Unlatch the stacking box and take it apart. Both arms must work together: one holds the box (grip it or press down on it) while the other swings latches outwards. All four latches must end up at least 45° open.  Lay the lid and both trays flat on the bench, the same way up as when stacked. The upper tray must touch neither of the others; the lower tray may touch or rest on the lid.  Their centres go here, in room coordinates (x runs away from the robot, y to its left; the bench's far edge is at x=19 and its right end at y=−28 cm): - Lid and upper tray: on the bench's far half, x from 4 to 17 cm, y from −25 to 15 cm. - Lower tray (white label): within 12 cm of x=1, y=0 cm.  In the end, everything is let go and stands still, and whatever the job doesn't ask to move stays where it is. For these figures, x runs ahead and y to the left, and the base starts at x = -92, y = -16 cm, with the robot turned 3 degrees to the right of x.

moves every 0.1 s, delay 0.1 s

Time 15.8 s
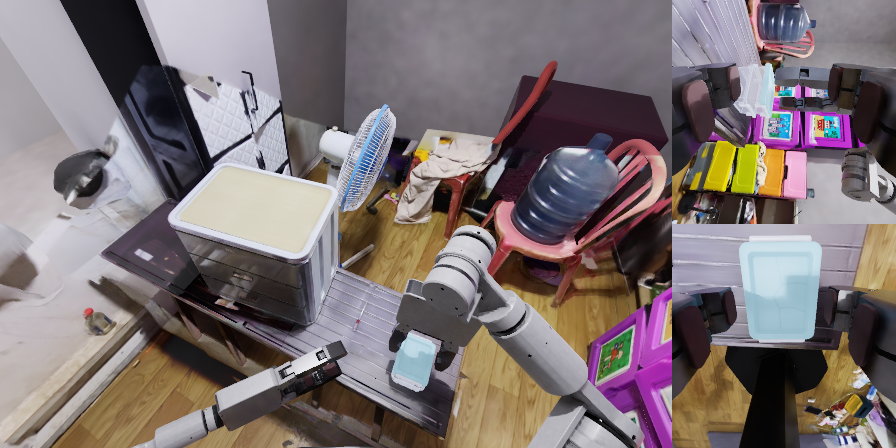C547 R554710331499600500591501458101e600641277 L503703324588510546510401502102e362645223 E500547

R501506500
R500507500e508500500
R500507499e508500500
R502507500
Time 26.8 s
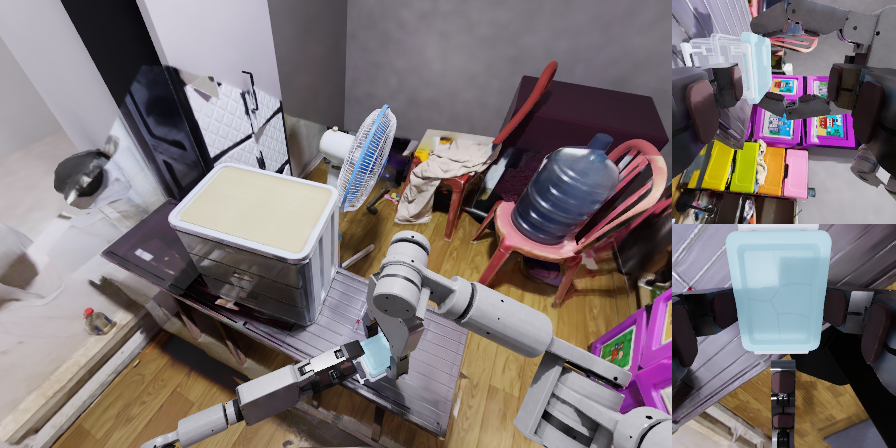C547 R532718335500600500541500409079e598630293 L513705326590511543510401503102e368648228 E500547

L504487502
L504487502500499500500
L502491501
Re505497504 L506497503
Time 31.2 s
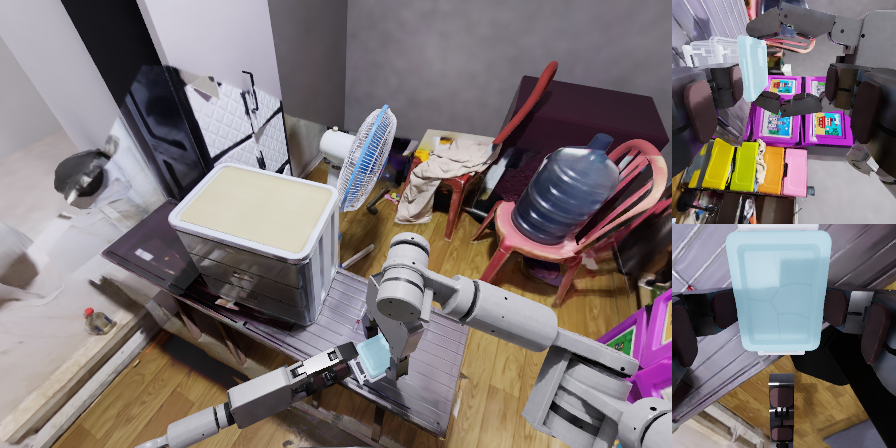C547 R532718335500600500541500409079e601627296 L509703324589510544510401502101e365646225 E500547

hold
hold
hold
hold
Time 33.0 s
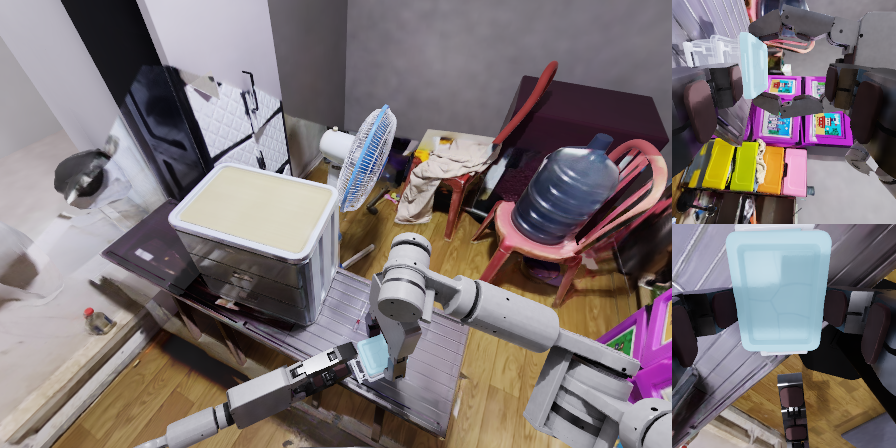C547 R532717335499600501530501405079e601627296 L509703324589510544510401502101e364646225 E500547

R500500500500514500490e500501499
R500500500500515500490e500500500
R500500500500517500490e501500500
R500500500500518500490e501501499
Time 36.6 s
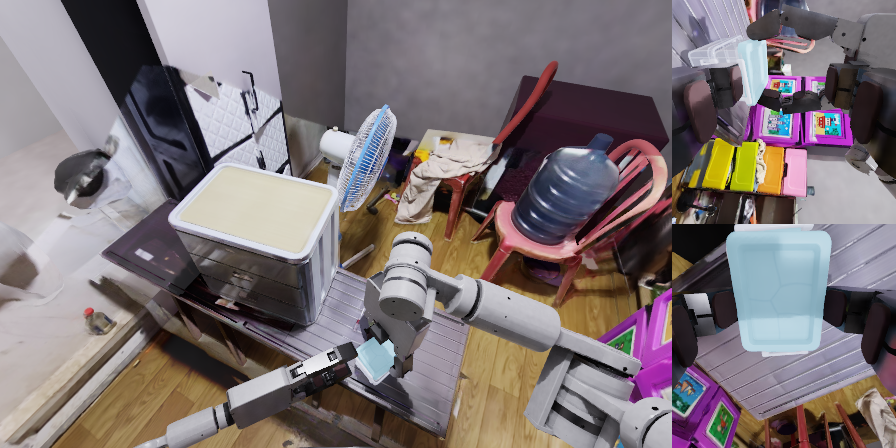C547 R532717336500600501445499584079e602627296 L509703324589510544510401502101e364646225 E500547

R500501500500509500490e499500500
R499500500500507500490e499500500
R500500500501505500490e499500500
Re500500500
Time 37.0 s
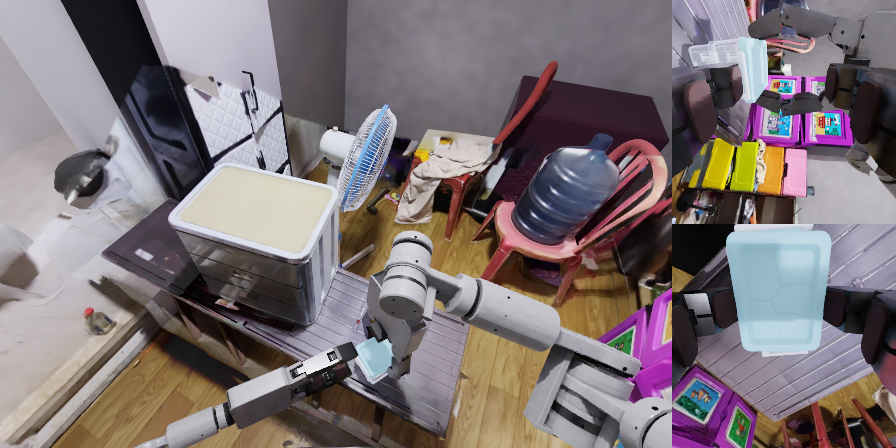C547 R532717336500600501456499590079e602627296 L509703324589510544510401502101e364646225 E500547

Re499500500
hold
hold
hold
hold
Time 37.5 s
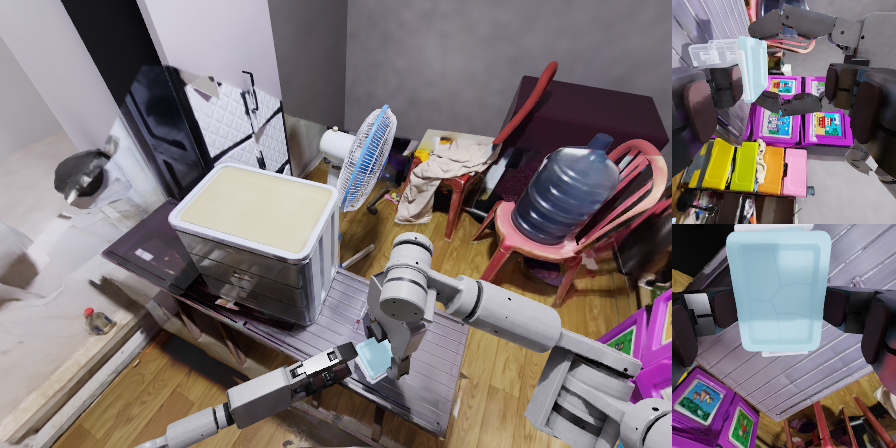C547 R532717336500600501458499591079e602628296 L509703324589510544510401502101e364646225 E500547

R500501500
R500502500
R499502500502500501490
hold
hold
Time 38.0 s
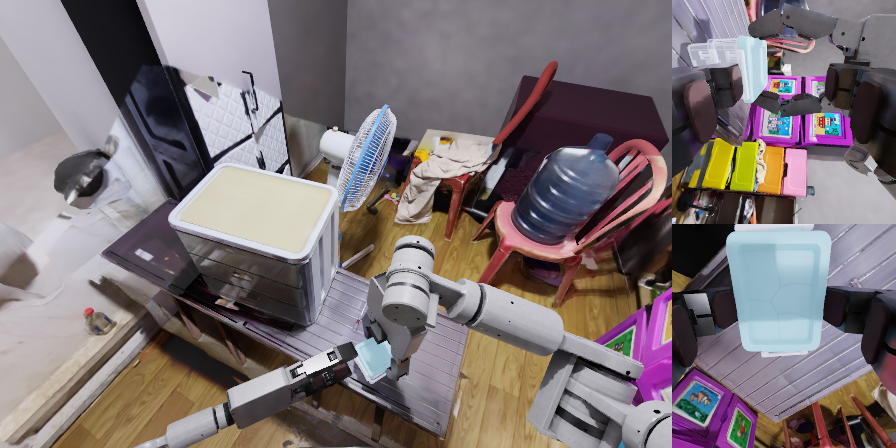C547 R532717335499600503458497591079e603628295 L509703324589510543510401502101e364646225 E500547

hold
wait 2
R500501500498501499490
R501502500495501498490
R500501501497501498490
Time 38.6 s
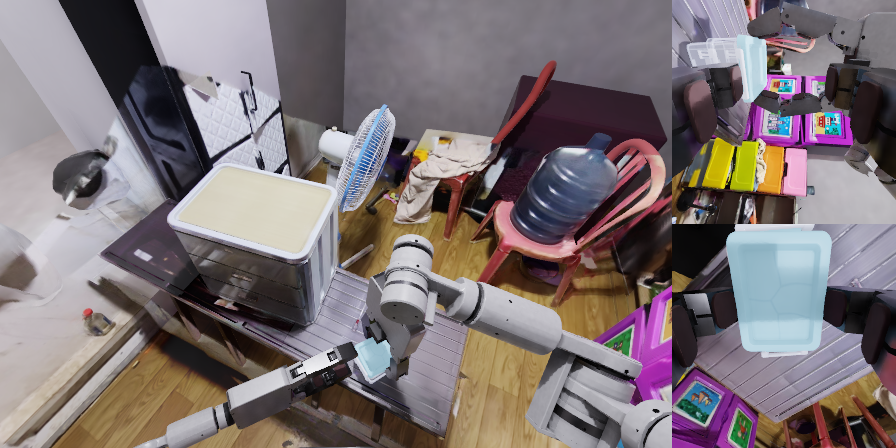C547 R531717336499600501458499591079e602628296 L509703324589510544510401502101e364646225 E500547

hold
hold
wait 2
L505503501
L509507502
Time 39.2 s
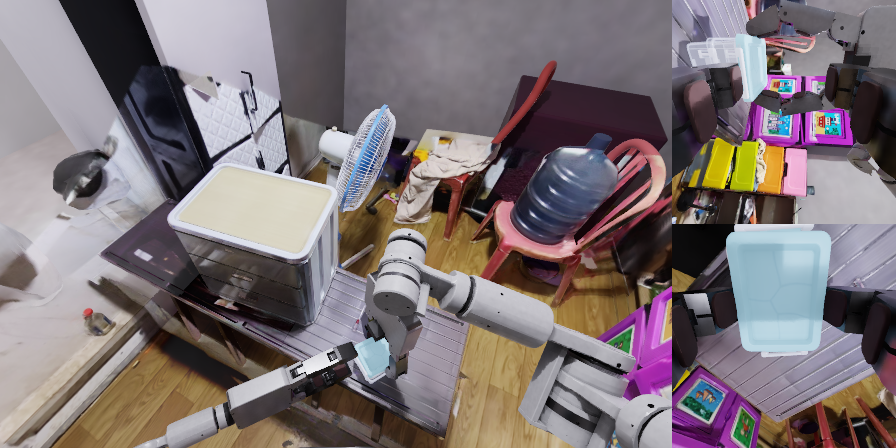C547 R531718336501600500458501591079e600626297 L509703324589510544510401502101e365647225 E500547

L510508503 B501501505
L511509503 B501501506
L509507503 B501501506
L510503504 B501501506
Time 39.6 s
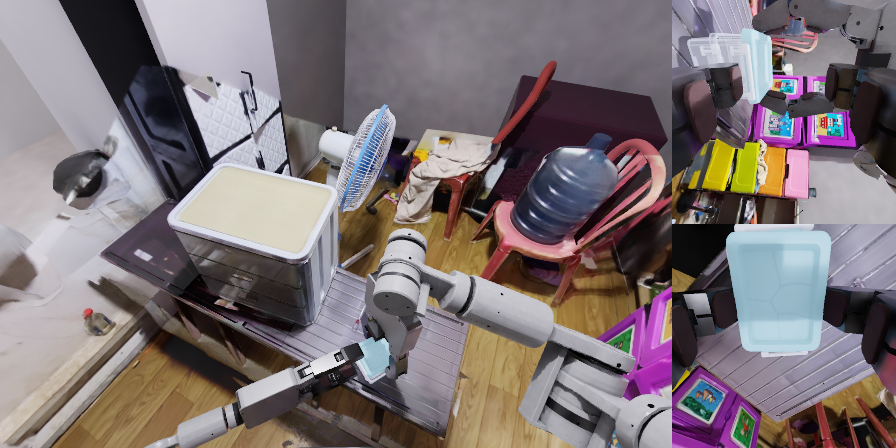C547 R531718336500600500458501591079e600626297 L513707325589511544510401503101e369648227 E500547

L512501506 B501501507
L513501506 B501501507
L508501504 B501501507
L504501502 B501501508
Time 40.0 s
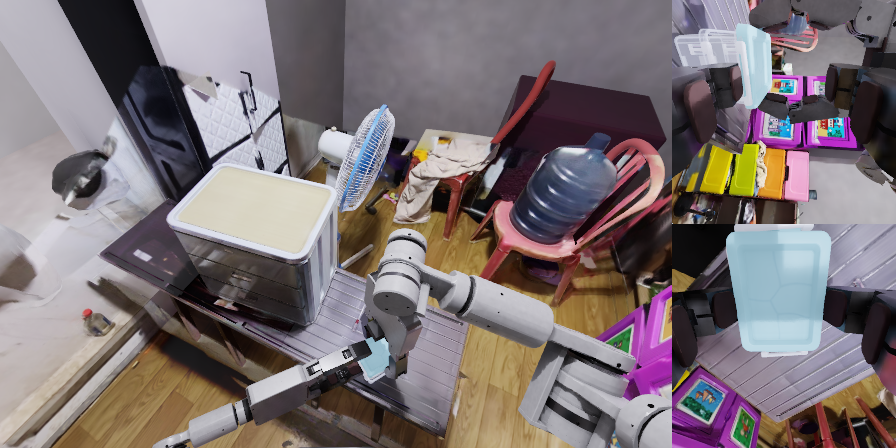C547 R531717336500600500458500591079e600626297 L518708327589510544510401502101e373650229 E500547

R507509493e503503497 L504503502 B501501507
R503503498 L503506502 B501501506
R506509493e504502498 L501508501
R502502498 L500510500
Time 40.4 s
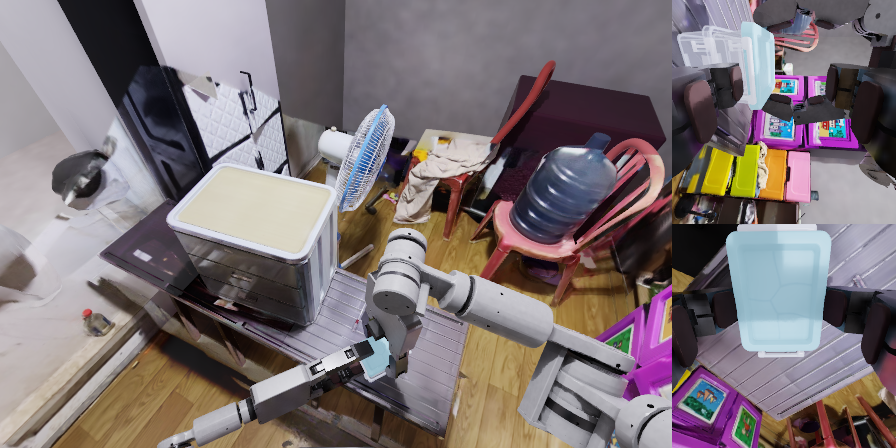C547 R532717336501600500459500591079e600626297 L519709328589510544510401502101e375650231 E500547

R505509492e503502498 L500510500
R501503497 L496507499
R502508492 L494504497
R501503498 L492504496
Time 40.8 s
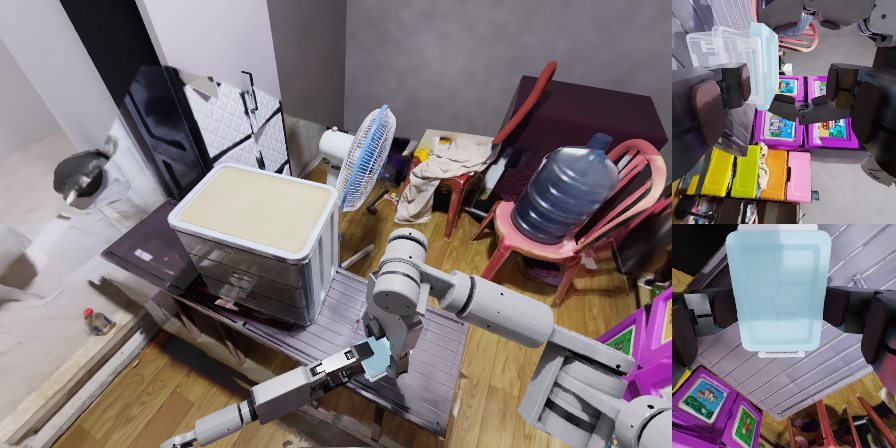C547 R532717336501600500459501591079e600627297 L519711327590509543509400501097e377651232 E500547

R503508492 L491505496
R501503497 L492507497
R504508492 L493507497
R501503497e504499502 L495507498
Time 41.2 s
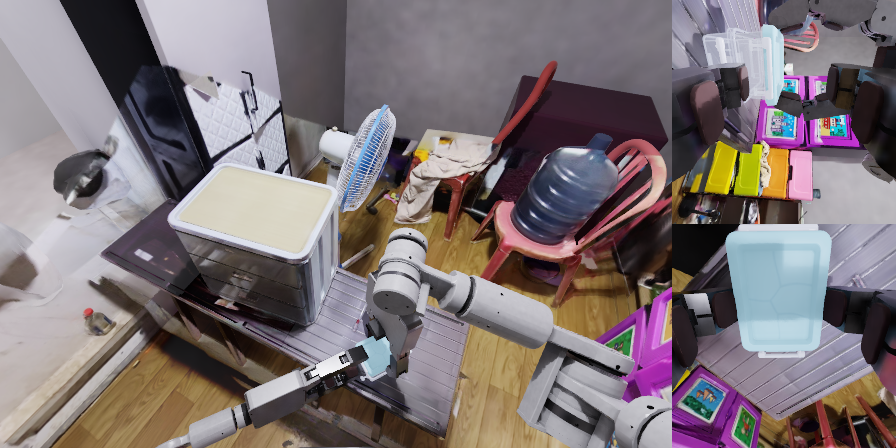C547 R532717337501600500459500591079e600627296 L516714326590510543510401501100e375650231 E500547

R504510489e504501499 L496507498
R503503497 L497498499
L498489499
L497486500
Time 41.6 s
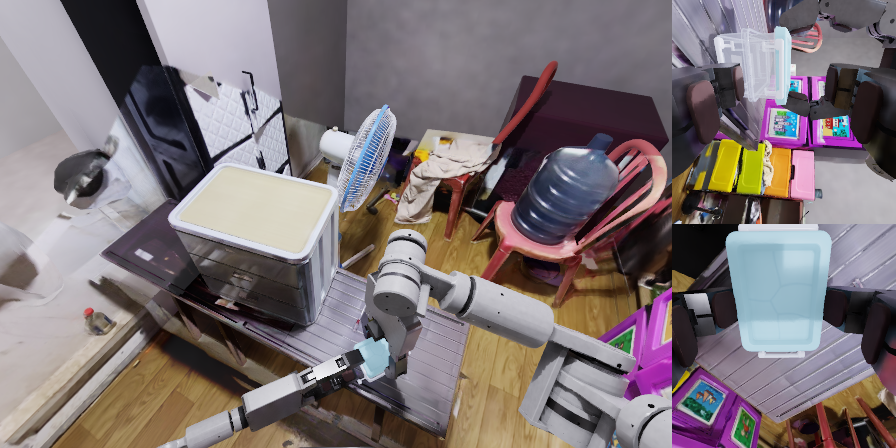C547 R531718336500600500459500591079e600626297 L514715325589511544511401502101e374650230 E500547

L497486498
L497486498
L497487499
L498488499
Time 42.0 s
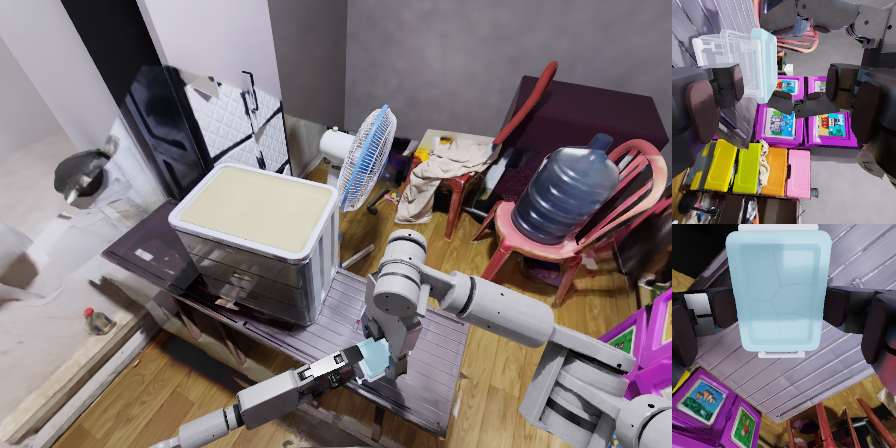C547 R531718336500600500459500591079e600626297 L512709325589510544510401502101e370649228 E500547

L499494499
hold
hold
hold
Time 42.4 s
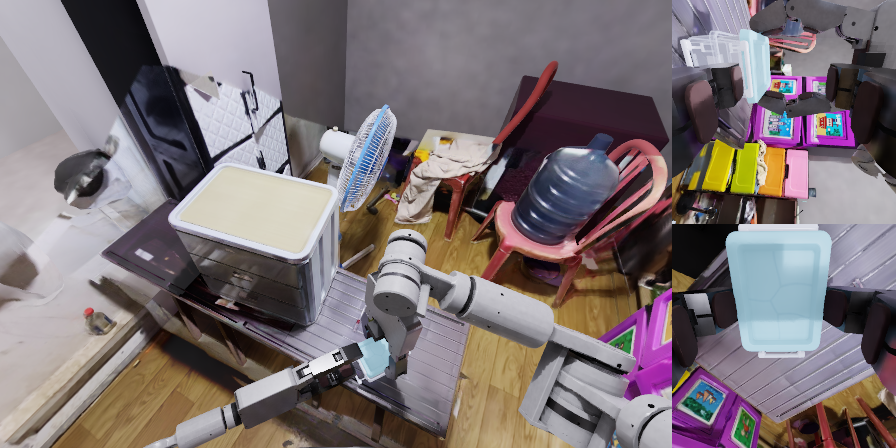C547 R531718336500600500459500591079e600626297 L512706325589510544510401502101e368648227 E500547

hold
hold
hold
hold
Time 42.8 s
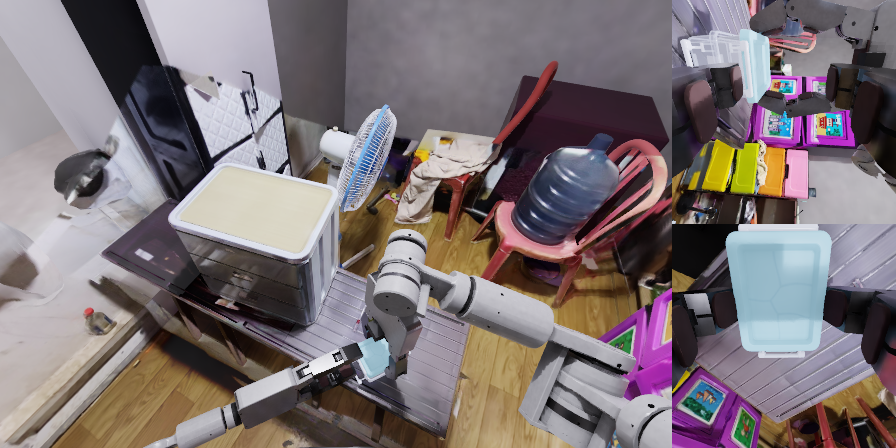C547 R531718336500600500459500591079e600626297 L512706324589510544510401502101e368648227 E500547

hold
hold
hold
hold
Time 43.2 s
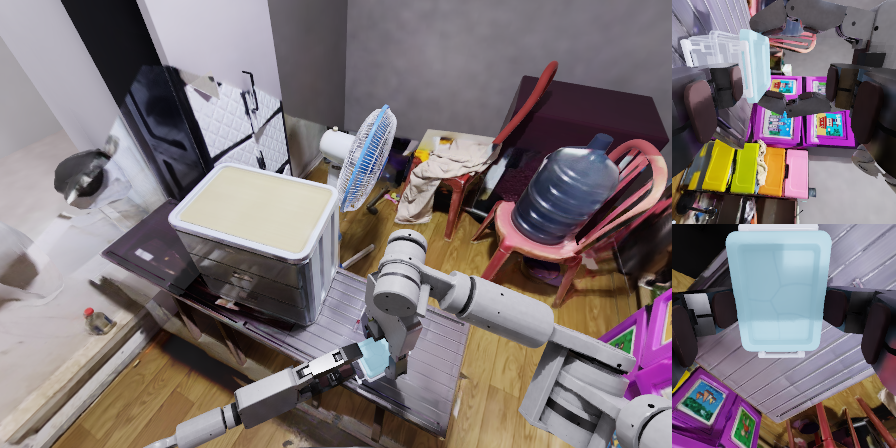C547 R531718336500600500459500591079e600626297 L512706324589510544510401502102e368648227 E500547

hold
hold
hold
hold
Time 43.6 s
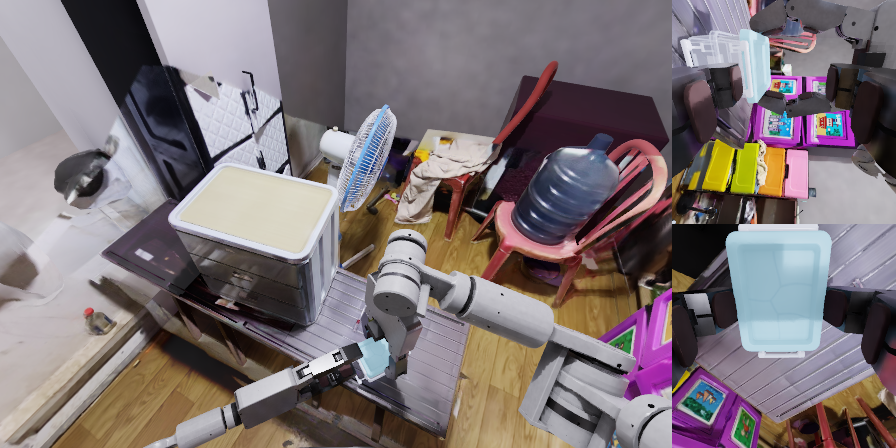C547 R531718336500600500459500591079e600626297 L512706324589510544510401502101e368648227 E500547

hold
hold
hold
hold
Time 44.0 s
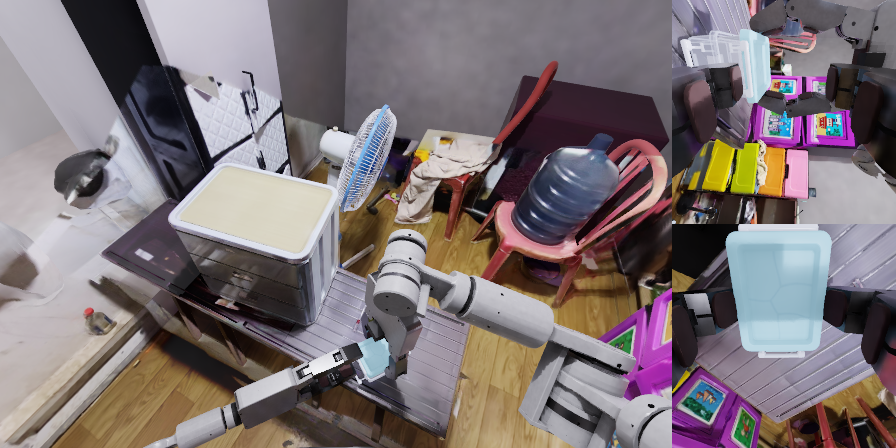C547 R531718336500600500459500591079e600626297 L512706324589510544510401502101e368648227 E500547

hold
hold
hold
hold
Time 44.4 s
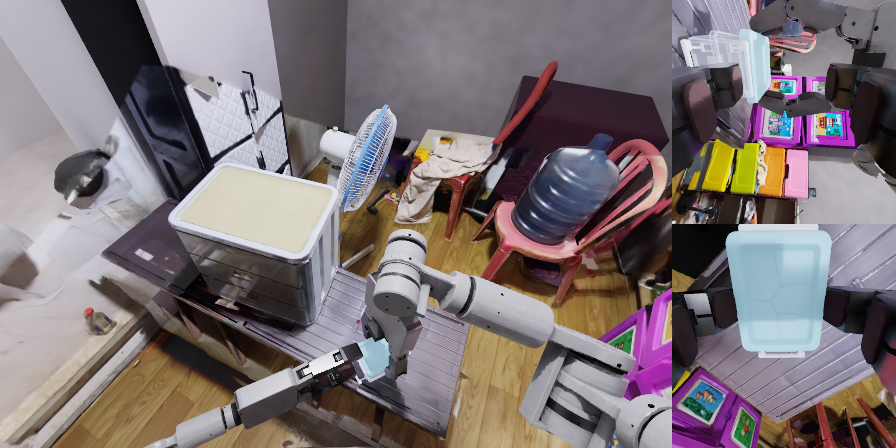C547 R531718336500600500459500591079e600626297 L512706324589510544510401502101e368648227 E500547

hold
hold
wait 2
L501494501500499500500
L503488502500498500500
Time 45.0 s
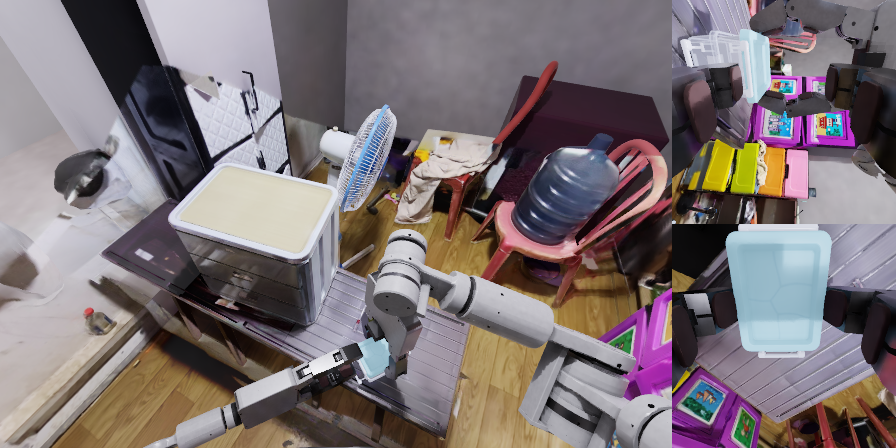C547 R531718336500600500459500591079e600626297 L512706324589510544510401502101e368648227 E500547

L503486502
L503486502500498500500
L503488501
L507493503
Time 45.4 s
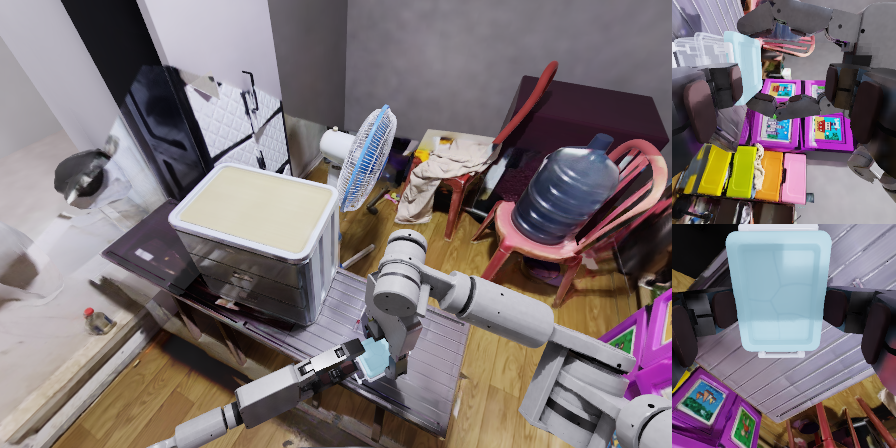C547 R531718336500600500459501591079e600626297 L513701325588511546511401503101e368648223 E500547

L511497506
L512498506
L510499505
L507502503
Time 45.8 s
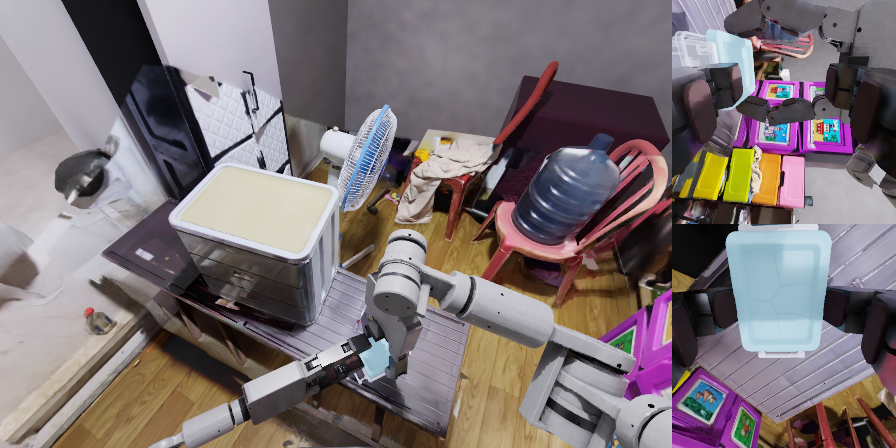C547 R531718336500600500459501591079e600626297 L517699327588510547510401502101e371649223 E500547

L505504502
L502507502
L501509501
L500510500
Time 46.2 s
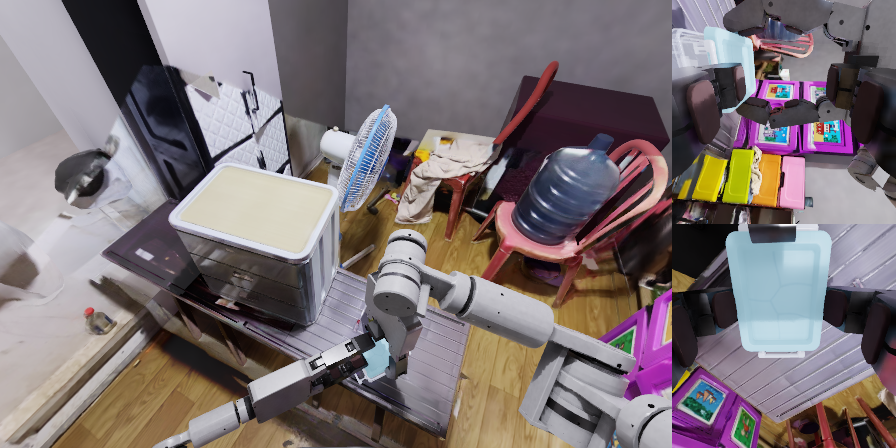C547 R531718336500600500459501591079e600626297 L519701328588510546510401502099e373649225 E500547

L500510500
L497507498
L494504497500500500506
L488505497500499500505
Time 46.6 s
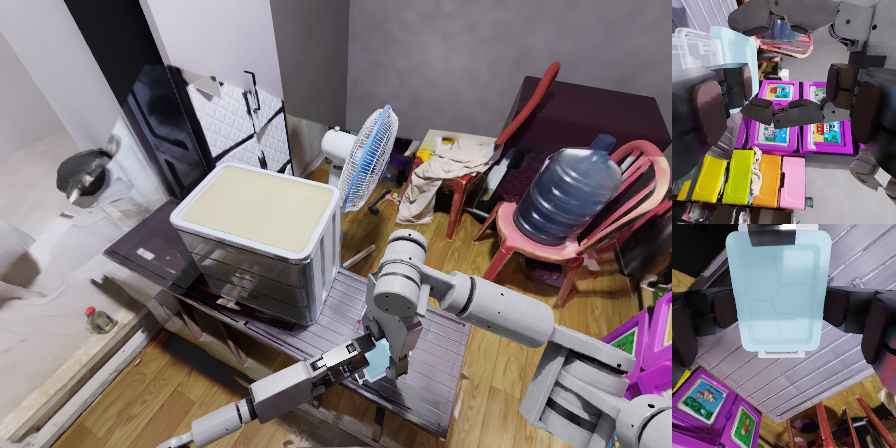C547 R532718336501600500460501591079e600626297 L519702328588509546509400502095e374650226 E500547

L489505496
L491507496500500501505
L493508496
L496506497500500500505
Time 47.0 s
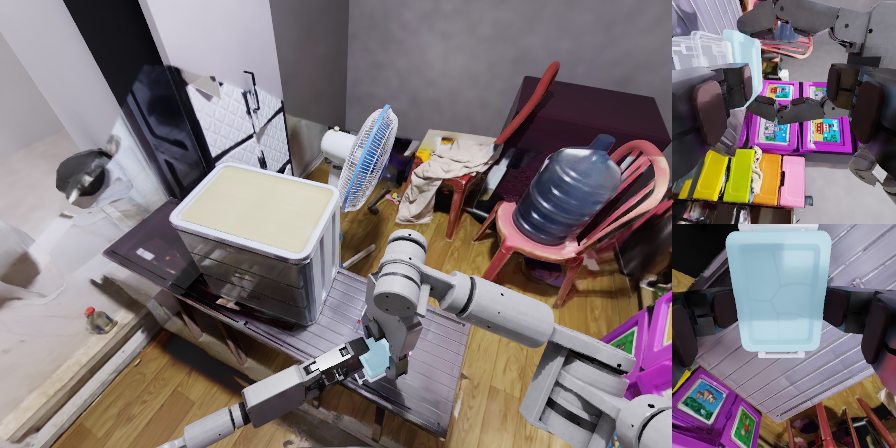C547 R532718336501600500459501591079e600626297 L516703326588509547509400502095e372649224 E500547

L497505498500500500505
L496506498500500501506
L492501497500500501506
L490495495
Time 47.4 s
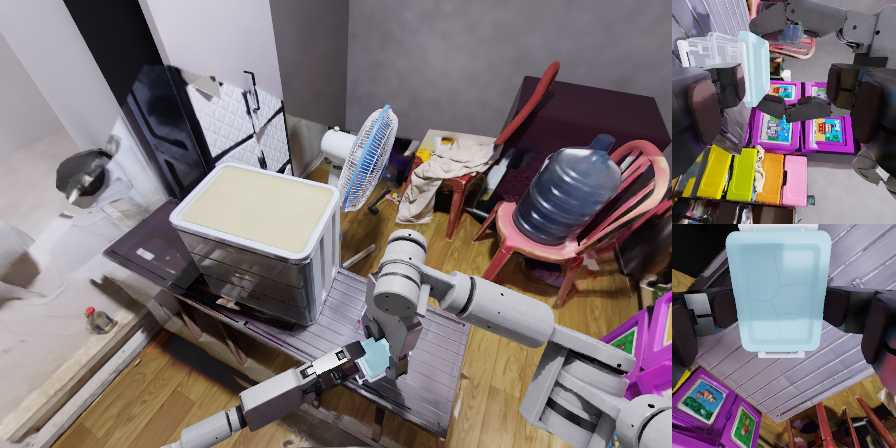C547 R532718336501600500459501591079e600626297 L513707325588510547510401503102e371649223 E500547

L489494494
L489493494
L490493495
L492495496
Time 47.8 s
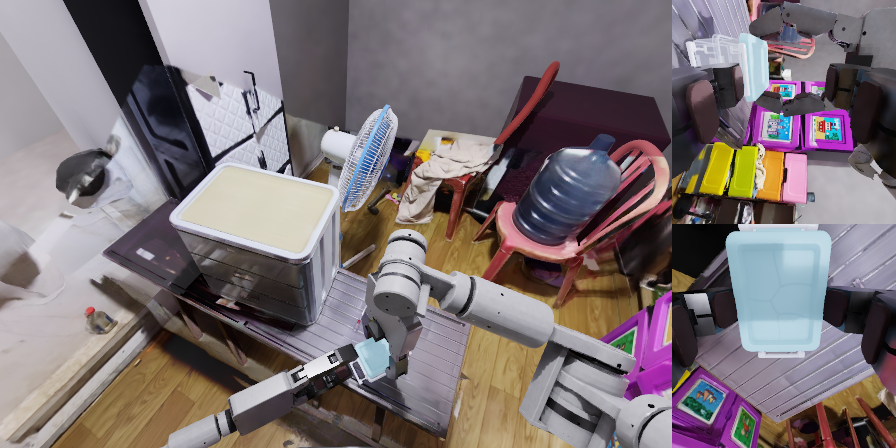C547 R532718336501600500459501591079e600626297 L509704323588510547510401503102e367647221 E500547

L497498498
hold
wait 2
L504497503500500499500
L509494505501501498500
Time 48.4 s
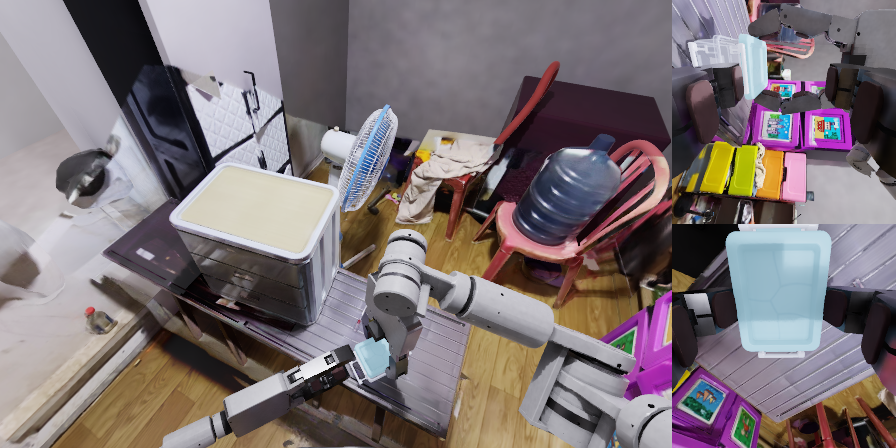C547 R532718336501600500459501591079e600626297 L508703322588510547510401503102e366646220 E500547

L510493506501501498500
L510493507501501498500
L511493506501501497500
L508495505
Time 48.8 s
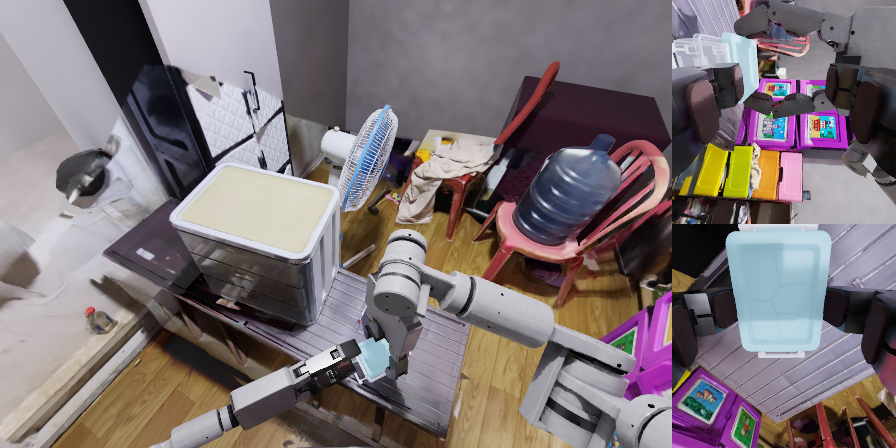C547 R532718336501600500459501591079e600626297 L512700325589506546507400501102e368648223 E500547

L509498505
L512499506
L513499506
L512499507
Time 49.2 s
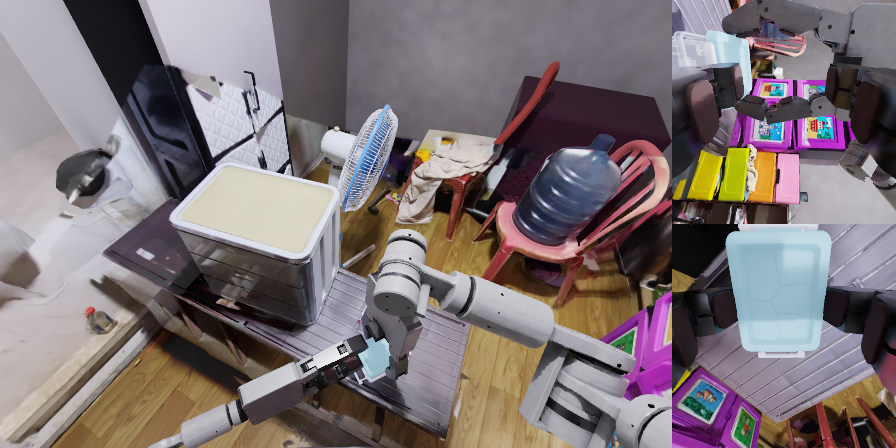C547 R532718336501600500459501591079e600626297 L516699327589505545505400501102e371649226 E500547

L509502505
L505504502
L502507501
L501510500
